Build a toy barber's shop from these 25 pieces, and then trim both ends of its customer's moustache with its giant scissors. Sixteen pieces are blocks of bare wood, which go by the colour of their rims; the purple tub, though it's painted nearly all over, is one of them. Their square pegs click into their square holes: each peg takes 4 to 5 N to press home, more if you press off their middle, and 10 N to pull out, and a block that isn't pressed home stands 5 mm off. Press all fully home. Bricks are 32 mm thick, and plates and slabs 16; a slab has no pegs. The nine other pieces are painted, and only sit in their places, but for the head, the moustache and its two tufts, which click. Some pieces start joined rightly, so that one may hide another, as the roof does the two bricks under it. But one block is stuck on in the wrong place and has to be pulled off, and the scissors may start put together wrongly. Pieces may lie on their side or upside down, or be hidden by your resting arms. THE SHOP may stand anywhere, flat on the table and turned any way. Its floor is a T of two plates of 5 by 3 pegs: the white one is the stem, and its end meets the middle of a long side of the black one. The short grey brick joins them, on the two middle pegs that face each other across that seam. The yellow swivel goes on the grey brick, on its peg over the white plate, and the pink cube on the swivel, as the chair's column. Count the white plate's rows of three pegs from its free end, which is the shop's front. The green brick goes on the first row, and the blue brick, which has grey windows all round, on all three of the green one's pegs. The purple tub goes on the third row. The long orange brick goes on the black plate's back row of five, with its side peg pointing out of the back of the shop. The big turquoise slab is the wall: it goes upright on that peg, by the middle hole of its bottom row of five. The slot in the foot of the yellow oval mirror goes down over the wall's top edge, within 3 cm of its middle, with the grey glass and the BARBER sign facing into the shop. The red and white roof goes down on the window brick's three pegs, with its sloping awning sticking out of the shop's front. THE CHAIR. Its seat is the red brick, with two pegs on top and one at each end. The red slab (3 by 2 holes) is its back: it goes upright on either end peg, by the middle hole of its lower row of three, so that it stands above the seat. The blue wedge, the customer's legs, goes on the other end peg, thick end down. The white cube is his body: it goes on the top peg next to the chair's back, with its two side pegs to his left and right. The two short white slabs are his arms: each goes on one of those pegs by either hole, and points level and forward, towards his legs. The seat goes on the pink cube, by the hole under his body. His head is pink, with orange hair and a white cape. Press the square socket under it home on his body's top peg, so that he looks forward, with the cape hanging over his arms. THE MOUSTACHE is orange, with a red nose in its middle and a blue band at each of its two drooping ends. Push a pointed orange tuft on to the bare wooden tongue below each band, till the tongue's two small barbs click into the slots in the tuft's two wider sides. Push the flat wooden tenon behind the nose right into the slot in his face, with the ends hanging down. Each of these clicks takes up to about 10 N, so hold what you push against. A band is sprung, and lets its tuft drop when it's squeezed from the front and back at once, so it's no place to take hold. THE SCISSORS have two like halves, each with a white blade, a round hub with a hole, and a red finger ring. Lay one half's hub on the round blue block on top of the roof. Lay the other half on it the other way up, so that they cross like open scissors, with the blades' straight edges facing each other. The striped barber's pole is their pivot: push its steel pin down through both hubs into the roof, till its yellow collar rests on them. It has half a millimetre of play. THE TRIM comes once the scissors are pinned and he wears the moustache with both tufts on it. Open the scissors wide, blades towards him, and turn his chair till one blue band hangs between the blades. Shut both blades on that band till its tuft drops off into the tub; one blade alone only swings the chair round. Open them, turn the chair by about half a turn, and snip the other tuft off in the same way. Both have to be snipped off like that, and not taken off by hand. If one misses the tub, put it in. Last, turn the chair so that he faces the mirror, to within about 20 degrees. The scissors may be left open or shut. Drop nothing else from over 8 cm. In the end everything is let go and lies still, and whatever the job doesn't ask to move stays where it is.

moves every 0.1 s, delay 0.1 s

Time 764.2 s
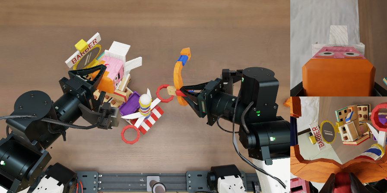C572 R526650303432554549526581447018 L480632307558527577499595467054

R474447499520504514490 L505489504502501498490
R475445498521504515490 L505490504502501498490
R477444498521505516490 L505490504502502498490
R481445499520505516490 L505490504502502498490
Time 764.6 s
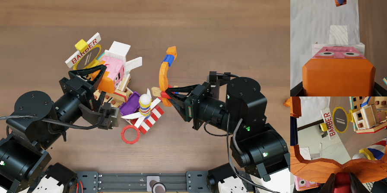C572 R515643299426543551518587454018 L480632306558527577499595467054

R485448503519506515490 L506490504502502498490
R489451507517507513490 L507490503502502498490
R491454507516506512490 L506490503502502498490
R493457507515506511490 L505490504502502498490
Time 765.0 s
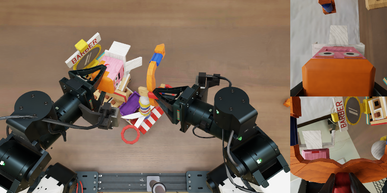C572 R508638298423536553513590458018 L480632306558527577499595467054

R497458506515505511490 L506490504502502498490
R498459506514505510490 L506490504502502498490
R498461506513504510490 L506490503502502498490
R496462506513503510490 L506490504502502498490
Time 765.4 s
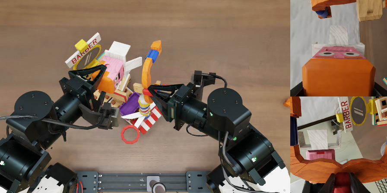C572 R505637299424533556510591460018 L480632306558527577499595467054

R496462506512503510490 L506490504502502498490
R497461505513503510490 L506490504502502498490
R499462503513503509490 L506490504502502498490
R502461502513502509490 L506490504502502498490
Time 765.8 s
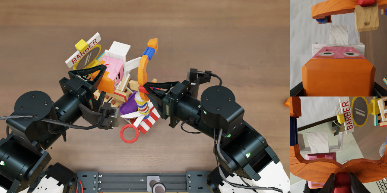C572 R503637301424533557509591460018 L480632306558527577499595467054

R503461501512502509490 L505489503503502498490
R502461501512501509490 L504489501503502498490
R503461501512502509490 L503492501
R503461501512502509490 L502493500
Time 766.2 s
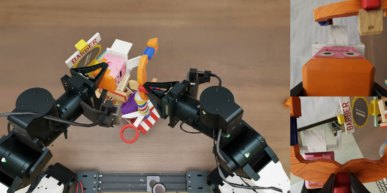C572 R502637301425533557509591460018 L481631307559527576499595468054

R503461501512502509490 L501494500
R503461500512501509490 L501495500
R503461500512501509490 L501495500
R502461500512501509490 L502495500
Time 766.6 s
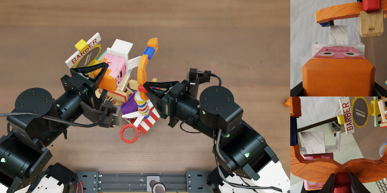C572 R502637301425533557509591460018 L481631307560526576499595468054

R502461500512501509490 L501495500
R502461500512501509490 L501495500
R502461500512501509490 L501495501
R502461500512501509490 L501495500
R502463500512501509490 L501495500
R503473499509501507490 L501495500
R502486500505501504490 L501495500
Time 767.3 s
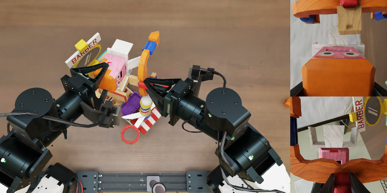C572 R503630301423524560503594467018 L481631307560526576499595468054

R501495501 L501495500
R500498501 L501495500
L501496500
L501497500
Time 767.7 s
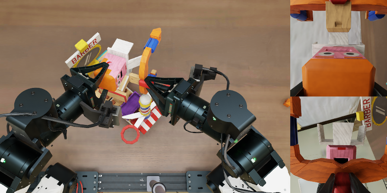C572 R503627301423521561501595469018 L481630307560525576499595469054

hold
hold
hold
hold
hold
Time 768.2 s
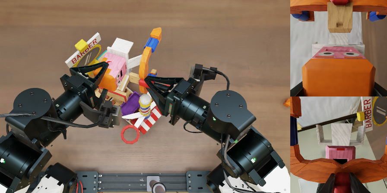C572 R503627301423520561501595469018 L481629307560525576500595469054

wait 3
R498501501 L498501501
R496501502 L497500501500498500490
R494502503 L498500501
R493503504
R493503504
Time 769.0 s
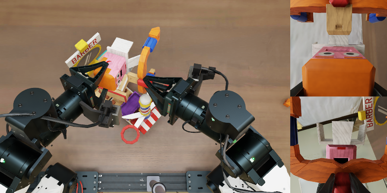C572 R502627301423520561501595470018 L481629307560525576500595469054

R494502505
R496502504
R498501504
R499501502
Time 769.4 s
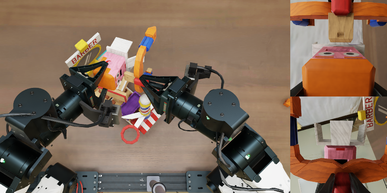C572 R500627302423520561501595470018 L481629307559525576500595469054

R499501502
R499501502
R499501501
R499502501
R499502501
R500502502
R500502502
R500502502
R499502502
R499502502
R498502503498500500490
R496502504
R495501505
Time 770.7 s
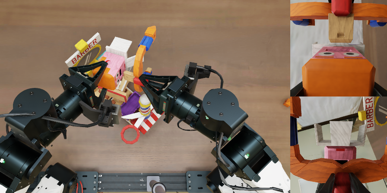C572 R500628303423520561501595470018 L481629307559525577500595469054

R495500505498500501490
R496498503
R498497502
R499497501
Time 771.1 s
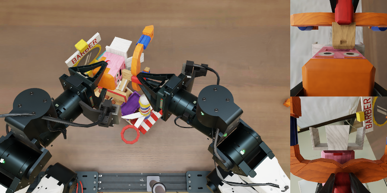C572 R499629304424521561501595468018 L481629307559525577500595469054

R499497500
R499498501
R499498500
R499498500
R499498500
R499498501
R499498500
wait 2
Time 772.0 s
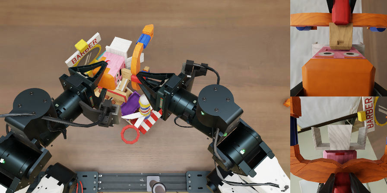C572 R498628304423521561500595468018 L481629307559525577500595469054

hold
R499499500
R498498499
R498499499
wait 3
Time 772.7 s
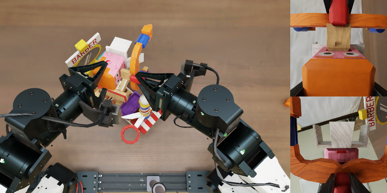C572 R498627304423520560500595468018 L481629307559525577500595469054

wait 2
R499501501
R499501501
R498501502
R498500502
R497500502
R496500502
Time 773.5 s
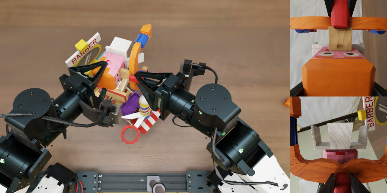C572 R497628304423521560500595467018 L481629307559525577500595469054

R495500503
R494501503
R494501504
R494501503
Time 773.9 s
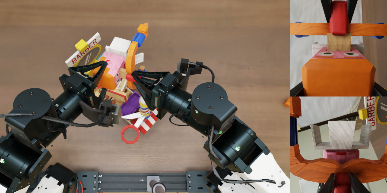C572 R496628305423521560500595468018 L481629307559525577500595469054

R494501503
R494501503
R497500503
R498500502
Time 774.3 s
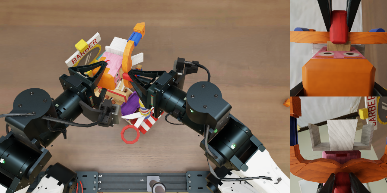C572 R494628305423521560500595468018 L481629308559525577500595469054

hold
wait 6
R495504501499497500490 L509497494501506499490
R491508501498495500490 L516494489501510497490
R490505505499497501490 L521491485500513494490
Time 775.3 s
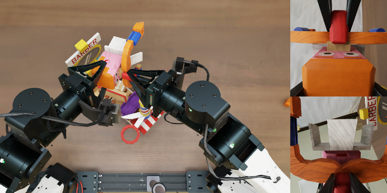C572 R493628306423521560500595468018 L480629308558525578500595469054

R490502508500498503490 L526488481499516491490
R489512506498498499490 L529488478501520494490
R490526503495497495490 L532489475504523497490
R489531497494494493490 L535489471506526499490
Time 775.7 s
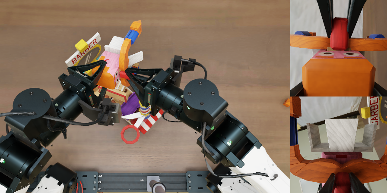C572 R492628306422520560500595468018 L480629308558524578502595468054

R486536491492490492490 L538488467507530500490
R483530486493487494490 L542486462506533497490
R479525480494483496490 L547484456505537495490
R478515480496483499490 L547482455503537492490
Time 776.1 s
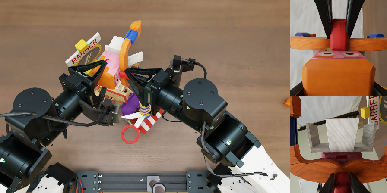C572 R492628307422520560500595468018 L481629308558525578500595470054

R477505480498483503490 L548480454502537489490
R481499486500487504490 L545480458500534488490
R484494492501491505490 L542481463498530487490
R485506493499491502490 L541484464500530490490
R485516493497491498490 L540485465502530493490
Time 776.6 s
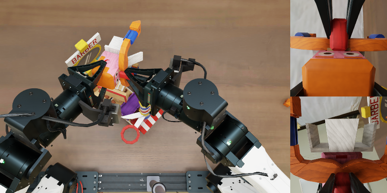C572 R492628306422520559500595468018 L480629308558524578501595470054

R489513494498493498490 L532489473502523495490
R492510495498494499490 L525491479502518496490
R495508496499496499490 L519494483501514497490
R495508496499496499490 L519494483501514497490
R496508498499496499490 L515495487501511498490
R497509499498497499490 L512497490500509498490
R498508500499498499490 L509498492500507499490
R499507500 L507498494500505499490
R500507501 L505499495500504499490
R501506501499499499490 L503500497500502500490
R501505500499499499490 L501501499500501500490
R501504500500500499490 L499502501500499501490
R501504500
R501504500
R502504501
R502504501
R501504500
R501504500
R501504500 L499502500
R501504500
R501504500
R501504500
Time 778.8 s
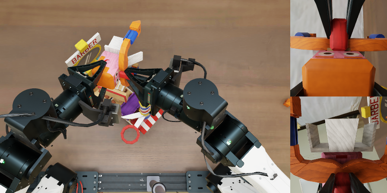C572 R492628306422520559500595468018 L480629308558524578501595470054

R501504500
R501504500
R501504500
R501504500499500499514
R500503501499500500514
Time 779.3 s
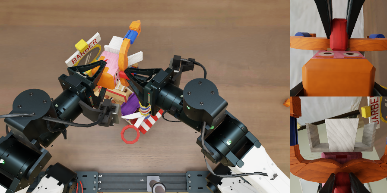C572 R492628306422520559500595468018 L480629308558524578501595470054

R500503501499500500511 L500502501
R500505500
R511513491496499497500
R522519482494498495500
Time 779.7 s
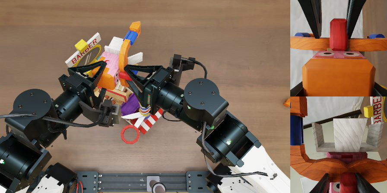C572 R492627307422518559499595469030 L480629308558525578500595470054

R524522479494498494500
R531526480493498491500
R534532484492498487500
R533536489491498486500
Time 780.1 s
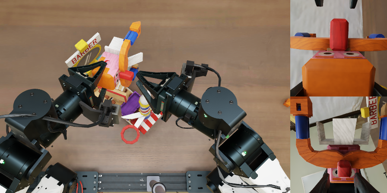C572 R500627303422519560499595469030 L480629308558525578500595470054

R534538488492497484500
R536537488492496483500
R534534488493496483500
R532536488491495484500
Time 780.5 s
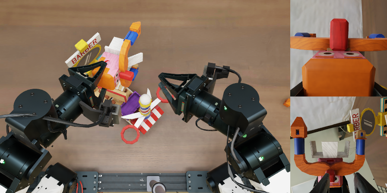C572 R513633304428529563508594466030 L480630308558525578500595469054

R530535486491494485500
R531536487490494485500
R532536487491494485500
R532534485491493486500
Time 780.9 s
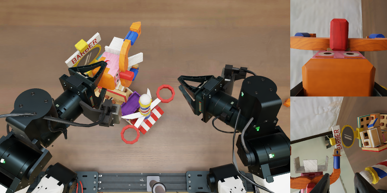C572 R525641305435542563520590461030 L480630308558525578500595469054

R529531483492493488500
R528530483492493488500
R527529482493493488500
R524525483494493490500
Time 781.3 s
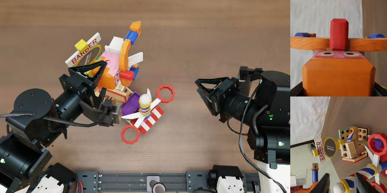C572 R538650307443554562531584456030 L480629308558525578500595470054

R524524483494494489500
R525525484493494489500
R528526485493496488500
R519521485493496491500
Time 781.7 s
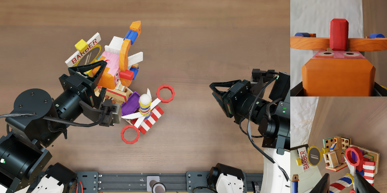C572 R550657307451563560542578453030 L480629308558525578500595470054

R518523484493495491500
R520528484491496491500
R526534484489497491500
R517529484490497494500
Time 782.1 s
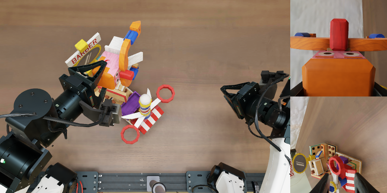C572 R559663306458569559550572452030 L480629308558525578500595470054

R518528486491496493500
R522526489494497491500
R530528493495498489500
R522524493495498491500
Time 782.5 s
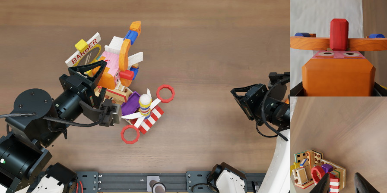C572 R567668306465574557557565450030 L480629308558525578500595470054

R522525493494497491500
R525526492493498490500
R530531491492499490500
R532533491492499489500
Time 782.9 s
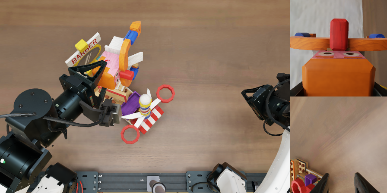C572 R578674307475578557564557449030 L480629308558525578500595470054

R532533491492498489500
R532531491492498489500
R533531492492499488500
R533530493493499488500
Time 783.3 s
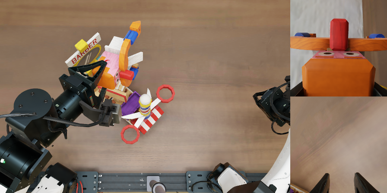C572 R590682307487583554570546446030 L480629308558525578500595470054

R532529493493499488500
R533529494493499488500
R534529495493500488500
R534529495493500488500
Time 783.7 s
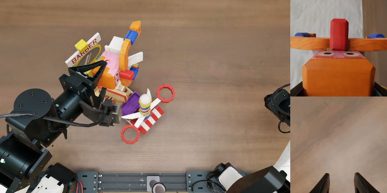C572 R605691308502586550576531443030 L480629308558525578500595470054

R535528495493500488500
R535528495493500488500
R534527495493500488500
R535528496493501488500
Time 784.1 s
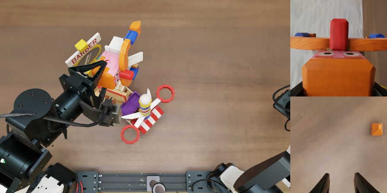C572 R618697309516587547579518441030 L480629308558525578500595470054

R533526496494501489500
R528524496494501491500
R522522495495500493500
R515521495495500495500
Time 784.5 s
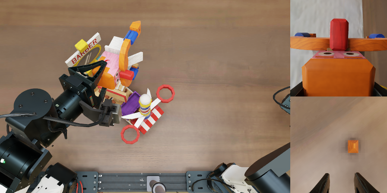C572 R628703310527585545580506440030 L480629308558525578500595470054

R510521495495500497500
R506520494495500499500
R502517493495500501500
R498517493495500502500
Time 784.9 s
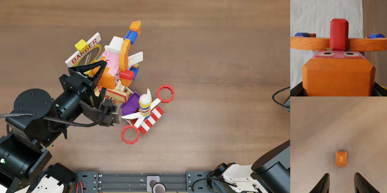C572 R636707311534583544580499440030 L480629308558525578500595470054

R495517495495500503500
R493519496496500504500
R492520496496500505500
R491521496496500505500
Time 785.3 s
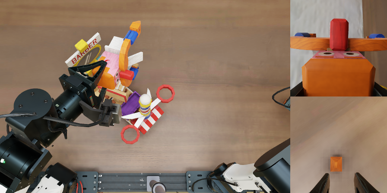C572 R638708311536582543579497439030 L480629308558525578500595470054

R490518495496500505500
R489516494496500506500
R488514493496500506500
R488513493495500506500
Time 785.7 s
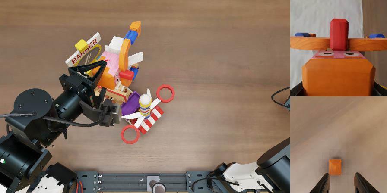C572 R639710312537582543579497439030 L480629308558525578500595470054

R488513493495500506500
R488513493495500506500
R487513493496500506500
R487512493496500506500
R488512493496499506500
R488512493496499506500
R488512494496500506500
R488511494496500506500
R488511494496500506500
R488510494496499505500
R488510494496499505500
R488510494496499505500
R488510494496500505500
R488510494496500505500
R489510494496500505500
